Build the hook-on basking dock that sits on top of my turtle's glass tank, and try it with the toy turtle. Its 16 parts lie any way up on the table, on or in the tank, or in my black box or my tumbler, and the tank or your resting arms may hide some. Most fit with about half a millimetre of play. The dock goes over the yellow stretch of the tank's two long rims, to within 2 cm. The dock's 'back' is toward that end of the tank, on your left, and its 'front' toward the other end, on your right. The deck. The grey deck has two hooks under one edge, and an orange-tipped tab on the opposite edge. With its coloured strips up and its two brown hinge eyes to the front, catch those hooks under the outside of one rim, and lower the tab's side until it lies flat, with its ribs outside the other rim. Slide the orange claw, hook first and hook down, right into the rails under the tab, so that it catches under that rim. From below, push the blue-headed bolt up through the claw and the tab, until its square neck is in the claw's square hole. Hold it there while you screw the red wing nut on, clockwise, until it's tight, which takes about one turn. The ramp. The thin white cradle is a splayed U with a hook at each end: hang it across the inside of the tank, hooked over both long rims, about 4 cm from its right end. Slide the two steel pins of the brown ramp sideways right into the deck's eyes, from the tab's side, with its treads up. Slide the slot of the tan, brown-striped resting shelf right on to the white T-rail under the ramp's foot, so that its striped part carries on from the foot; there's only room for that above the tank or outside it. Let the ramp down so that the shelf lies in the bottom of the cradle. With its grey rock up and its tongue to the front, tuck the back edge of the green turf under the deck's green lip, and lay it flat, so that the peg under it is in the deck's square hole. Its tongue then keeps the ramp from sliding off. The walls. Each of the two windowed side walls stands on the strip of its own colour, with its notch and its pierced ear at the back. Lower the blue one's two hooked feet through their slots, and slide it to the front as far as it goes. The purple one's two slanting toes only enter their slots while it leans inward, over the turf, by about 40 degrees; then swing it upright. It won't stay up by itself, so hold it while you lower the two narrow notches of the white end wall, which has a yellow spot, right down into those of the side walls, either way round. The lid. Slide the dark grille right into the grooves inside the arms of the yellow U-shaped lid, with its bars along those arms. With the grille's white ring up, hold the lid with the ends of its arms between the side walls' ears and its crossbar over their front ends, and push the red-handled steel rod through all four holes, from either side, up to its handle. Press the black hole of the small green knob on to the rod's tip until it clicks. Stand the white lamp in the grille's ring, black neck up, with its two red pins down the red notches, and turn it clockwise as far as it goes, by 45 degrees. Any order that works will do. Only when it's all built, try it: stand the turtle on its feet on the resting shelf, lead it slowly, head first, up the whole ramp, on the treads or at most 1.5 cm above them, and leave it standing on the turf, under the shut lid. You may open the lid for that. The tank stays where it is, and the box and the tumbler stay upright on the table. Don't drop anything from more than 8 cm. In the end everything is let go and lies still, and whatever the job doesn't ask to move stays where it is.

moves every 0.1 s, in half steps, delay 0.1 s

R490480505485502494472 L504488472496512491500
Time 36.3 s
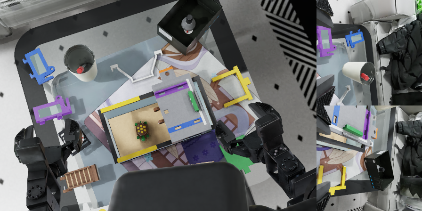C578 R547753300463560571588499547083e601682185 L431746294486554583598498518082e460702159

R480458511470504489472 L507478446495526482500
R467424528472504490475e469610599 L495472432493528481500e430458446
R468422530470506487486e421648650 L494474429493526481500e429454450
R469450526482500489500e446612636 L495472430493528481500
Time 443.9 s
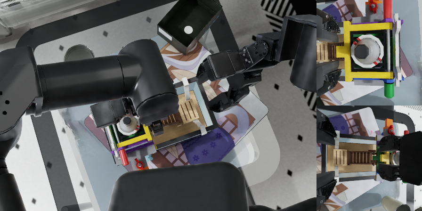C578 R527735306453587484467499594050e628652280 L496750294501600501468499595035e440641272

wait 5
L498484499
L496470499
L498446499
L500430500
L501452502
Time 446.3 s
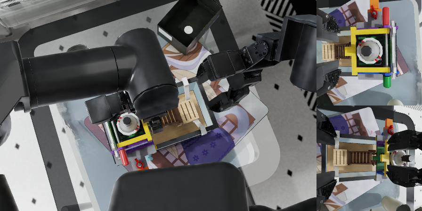C578 R527735306453587484467499594050e628652280 L496738294501600501468499595035e438635272

done
